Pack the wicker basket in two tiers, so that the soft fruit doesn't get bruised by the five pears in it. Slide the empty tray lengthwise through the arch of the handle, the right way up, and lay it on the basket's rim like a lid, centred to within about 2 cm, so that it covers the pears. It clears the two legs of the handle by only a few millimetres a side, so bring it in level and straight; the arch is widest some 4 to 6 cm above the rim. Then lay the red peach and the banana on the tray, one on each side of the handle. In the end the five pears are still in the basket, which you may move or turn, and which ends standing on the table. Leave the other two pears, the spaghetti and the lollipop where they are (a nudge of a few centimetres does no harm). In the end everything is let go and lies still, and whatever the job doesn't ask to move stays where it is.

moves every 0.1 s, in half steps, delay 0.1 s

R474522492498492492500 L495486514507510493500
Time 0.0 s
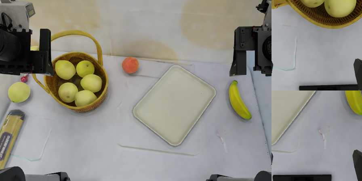C561 R571601318501588547600499499087 L434604321503588547600499496087

R448544484494486484500 L490470529517520485500
R422564472493480474491 L487454544526532479495
R417568466495480468491 L494442552535542477495
R418572461496482463480 L502440554537548477489
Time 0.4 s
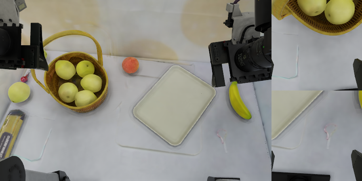C561 R557612315502591542598490517079 L430600327513584553599492487083

R421574466498484460484 L506442555539552478492
R425574471501486460476 L510448557541554479488
R426574474502488461484 L511452558541554482492
R424574477504488462476 L517458557542554485489
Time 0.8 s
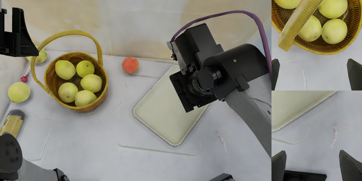C561 R540626308513591539588472537049 L429595336534573560593486465068

R421582481504488462485 L520464557542556485493
R420586482504486462482 L526476551541556486495
R419586484506484463489 L527484550541556489500
R423590489506484463494 L531494543542554492500
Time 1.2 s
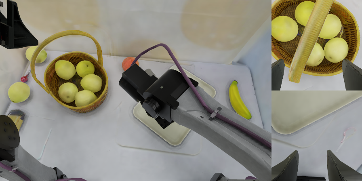C561 R524642303526589538573456552024 L431595345553561558580487441061

R428594492505482465500 L533500537541554494500
R448590499505484467500 L534504528535544495500
R463582504507484471500 L534514525527536496500
R484564509507488478500 L525506517519524496500
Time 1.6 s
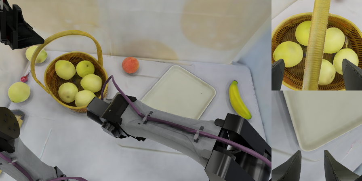C561 R513658300536584541557446562024 L433598349566553554566495425061

R498550513507490483500 L522496510515516496500
R504526512507494490500 L516492506511510495500
R505508511506496492500 L514492505506508494500
R503500509506496494500 L515490503506506494500
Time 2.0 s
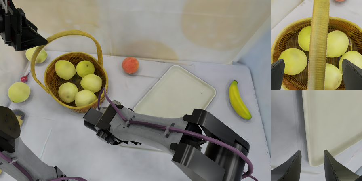C561 R513665301539582542552442563024 L434599350568551553562498422061

R502500508506498494500 L515488503506506494500
R503500507505498496500 L512490503506506494500
R501500506505498496500 L508492503505504496500
R501500506 L503496502
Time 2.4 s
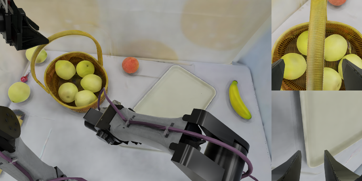C561 R513665302540581544551441563024 L436597350570548552560499420061

hold
hold
hold
hold
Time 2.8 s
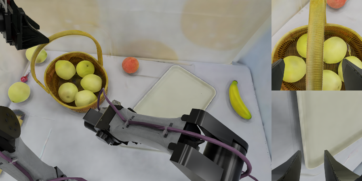C561 R513664302540580545550440562024 L436597350571548552560499420061

hold
R501516498 L507516507
R501532498 L517532514
R506536499 L526538508493498500500
R507532500 L530526498494496501500
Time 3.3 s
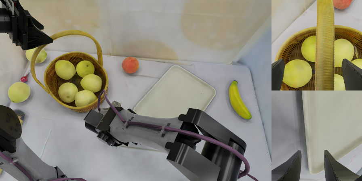C561 R513669302540580545550440562024 L438604355572547551558499419061

R509522504 L523510494498494503500
R510518509 L519506489496494502500
R512514511498500499494 L509500487496494502481
R512514511498502499494 L502496487496494502481
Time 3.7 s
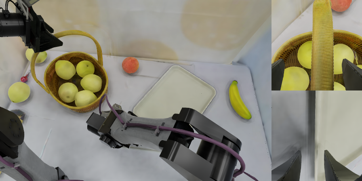C561 R513672303539579547549439563022 L442607356572547551558499419053

R513514509498504499491 L499490487498494503473
R514514507496504499494 L498486489501496503483
R514514505496504499493 L498486489501496503472
R512512501496504499500 L495488489499496504481
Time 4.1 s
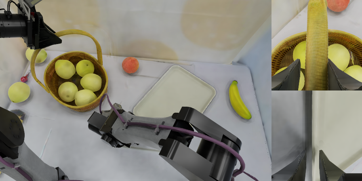C561 R514672304539579548548438562012 L442607356572547551558498419019

R511510498496506499500 L495490489499496504489
R508510496494504501500 L497490491501496503489
R508510496494506501500 L498490492502498504489
R508510496494506501500 L501490496
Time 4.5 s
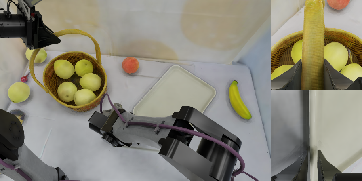C561 R514673305539578548548438562009 L442607355570549551560498420019

R506510494494504501500 L501490498
R506508494494504501500 L503490499
R505508496494504501500 L503492499
R506508494494504501500 L503492499
R503508495494504501500 L502492501
R503508495494504501491 L502492501
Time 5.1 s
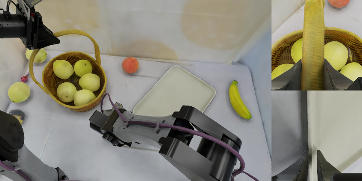C561 R515673305540579547548438562008 L441607355569550552561498420019

R502508494496504502491 L502492501
R500506493496502502496 L504492501
R498506492 L503494502
R498506492 L502494501
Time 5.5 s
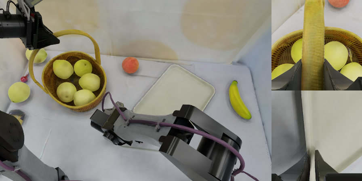C561 R515673305541578547549438561005 L441607355570550552560498420019

R498506492 L502494501
R498506492 L502494501
R498506492 L502494501
R498506492 L502494501
R497506493 L502494501
R497506493 L502494501
R498506492 L502494501
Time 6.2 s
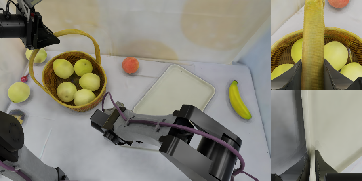C561 R515673305541578547549438561005 L442607355570550552560499420019

R497506493 L502496501
R497506493
R497506493
R497506493
R497506493
R498506492
R497488498497492501496 L499482497
R495468504498484499496 L498466496499498497490
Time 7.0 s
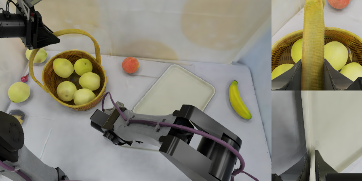C561 R515673305541578547549438561005 L442605354570549552560500420019

R495456504503472499496 L494470491499488497490
R493444507506460502496 L490492491497480498490
R502426508510452499496 L483510479492472497490
R502410511517444497496 L480522465486466495490
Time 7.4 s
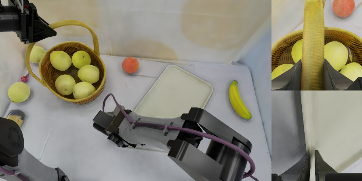C561 R517672302534582546543443570004 L442598354567545559564506423019

R503400509519442496496 L475530466483462496490
R505396511522442496496 L471536471481460497490
R502398511522442496496 L473550479482466498490
R499398512521442495496 L473562487482474498490
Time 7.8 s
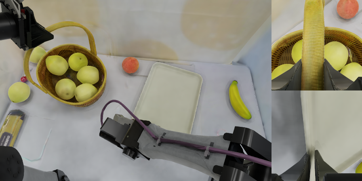C561 R519663299518583552524445580004 L441597349559544568574504433019

R497400512522444493496 L476566493484482499490
R498402511521444490496 L477564499484486499490
R497408508522446488496 L480552501487490501490
R494410506523446491496 L481540499489490502490
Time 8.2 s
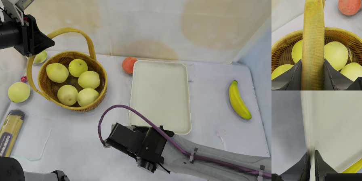C561 R518655296503583555501445583004 L440602348557546568577500436019

R488414504522446493496 L481532499492492502514
R486418503522448496496 L481532499492492502512
R482424498522448496496 L481534499491492503539
R482428495521448495496 L483544500486492503529
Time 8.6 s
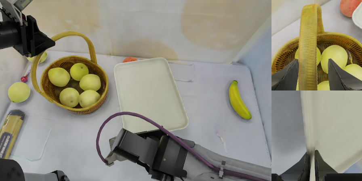C561 R515650294491583555481445581004 L440600348557544570577503436037

R478432493518448498496 L468530493484490502517
R476434493519448501496 L456504483486492503500
R473438494519448503496 L452480485493494503500
R470444494518448505496 L456458494503500507500
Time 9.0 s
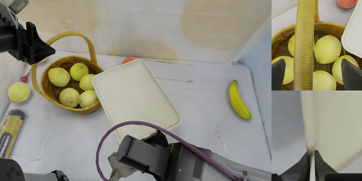C561 R511646289475584549458446573004 L436601343554549569580496440059

R469448496517446504496 L473470501506502506500
R465448495517446507496 L483488510506504506500
R463448504516448508496 L492504512
R466448511515452510496 L492504512
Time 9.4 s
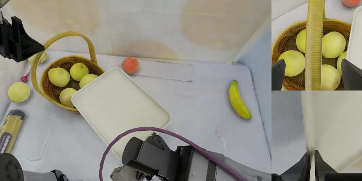C561 R507645285463585538440447560004 L433596342553548570580499440059

R477452528516470506496 L493506510
R484456538517488504496 L495506511
R488454535518496505496 L494506508
R490452529517498507496 L497502505
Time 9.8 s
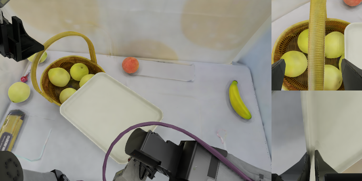C561 R505646287461586533434448555004 L432597343553548569580499439059

R490448525519498508496
R492448523519498508496
R490448522519498508496
R490448522519498508496
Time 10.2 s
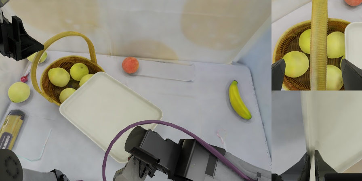C561 R505646288460586533433449554004 L432597343553548569579500439059

R491450520516500508496
R495458518513502509496
R498468513510504507496
R502482508507504504496
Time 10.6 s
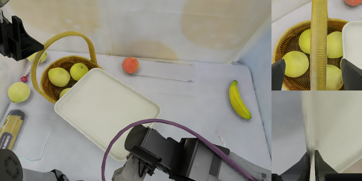C561 R504640290457583537434444549004 L432597343553548569579500439059

R501492506
hold
hold
hold
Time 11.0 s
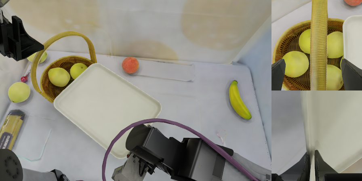C561 R504639290457582539434443549004 L432597343553549569579500439059

hold
R494492516499496504496
R490484532501490506496
R473484544501490506496
R454488544499490504496
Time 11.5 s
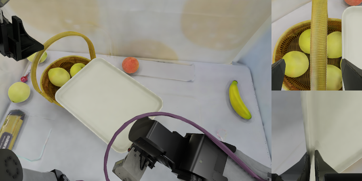C561 R504636296456579542438439549004 L432597343553549569579500439059

R438502542497490501496
R433512542495492497496
R430512542495494497496
R430512542494494498496
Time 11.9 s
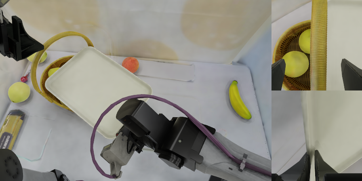C561 R494636305455579542437439548004 L432597343553549569579500439059

R430510542494494498496
R428512543494494498496
R430516540493494496496
R435518539492496494496
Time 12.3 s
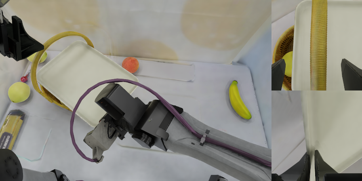C561 R483636313456580542436440549004 L432597343553549569579500439059

R434518540492496497496
R432516541494496498496
R432518536493496503496
R433520532494496506496
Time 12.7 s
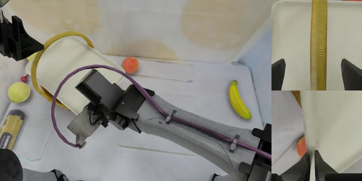C561 R472637321457580542437440549004 L432597343553549569579500439059

R452538518491496506496
R468552508488496507496
R486564495486498503496
R496574488487498498496
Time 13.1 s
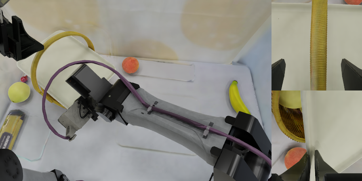C561 R465638326453578542439437548004 L432597343553549569579500439059

R511586481483498489496
R521594476482498483496
R519580479483498486496
R515562481486498488496
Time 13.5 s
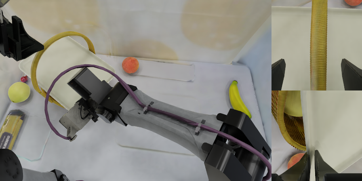C561 R466644325454579541438439550004 L432597343553549569579500439059

R511550483488498492496
R511546483488498492496
R511548483488498492496
R510546482488498492496
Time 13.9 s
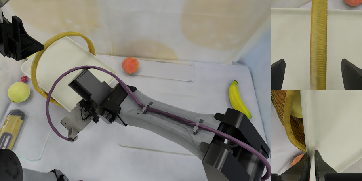C561 R466645325455580540438440550004 L432597343553549569579500439059

R507542486490498493496
R505528489492498497496
R503514492
R501504496
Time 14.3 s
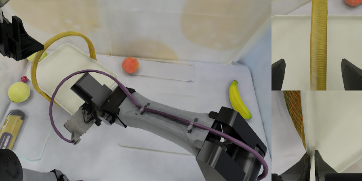C561 R467650324457582537436443552004 L432597343553549569579500439059

R501504496
R501504496
R501504496
R501504496
R502502497
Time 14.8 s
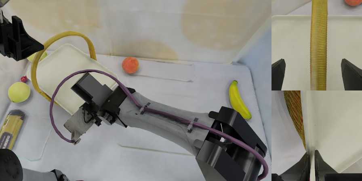C561 R467650324456582537437443552004 L432597343553549569579500439059

R501502496
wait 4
R501502498498498499528
R501502498498498499528
R500498500501500498521
R499494504
R499494504
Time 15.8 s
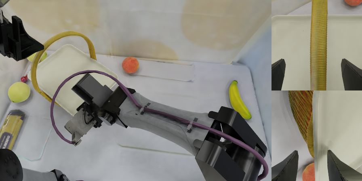C561 R467651323456583535436444553031 L432597343553549569579500439059

R501494506
R501494506
R501494506
R499494504
R514474493
R528452480
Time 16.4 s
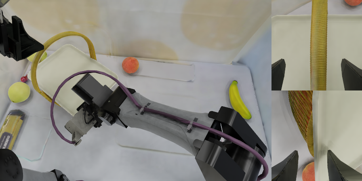C561 R468651323458584535435445553031 L432597343553549569579500439059

R544434477499516509500 L516484516497490501500
R556428478498530518500 L534468532494480501500
R586450483492550523500 L564452555492468502500
R612472488486562524500 L582446568488456499500
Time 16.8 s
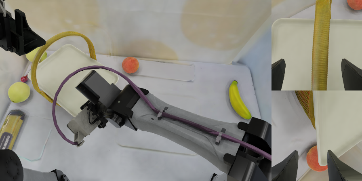C561 R476640319456581539444442558031 L437592348548549572582502443059

R634488498482568527507 L589468565485446497507
R643494507482572527507 L587490561482440498507
R644502505481572528510 L590520549482434498509
R639508505481572528507 L592538545486432500506
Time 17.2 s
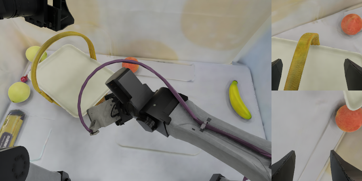C561 R499638320462579548475441577040 L457587357534554577591500459068

R636514502481570528510 L591558537488430499509
R630516503483568529507 L587578535488428499506
R627520501483566529510 L581600533488426499508
R621522499482564531507 L576616534488426499505
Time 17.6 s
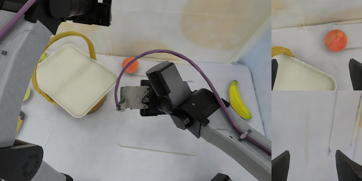C561 R524638322474578556514445582052 L478596363515558580599497484078

R618522497482564531510 L566626530490428501508
R613522497483562532507 L560628529494428498506
R612524498483560532510 L549632514496428495500
R611526500483560532506 L541634504500430493500
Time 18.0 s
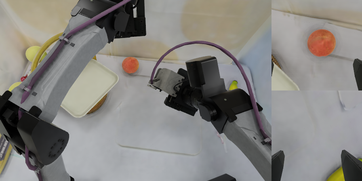C561 R547641324486580559550454574064 L491618367490565575599498515086

R613528501485560533507 L525634488501432491500
R612532506485558533500 L515642478501436491500
R616536511485558533500 L500634486501442488500
R617532516489558534500 L493624493502448487500
